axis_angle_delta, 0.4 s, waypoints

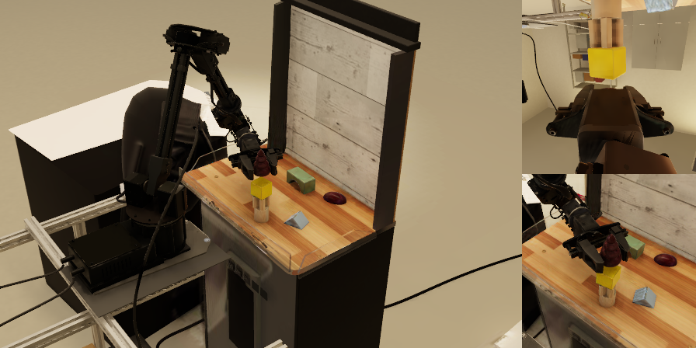R 214 -12 113, -35 -94 -6, 94 -35 3, 34. Camera -432 -883 775, 51 68 -53, 80 -60 0

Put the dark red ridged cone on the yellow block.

position: 0.0 0.2 -1.1; rotation: 0.86 -0.33 0.40 0.4; gripper: 0.0
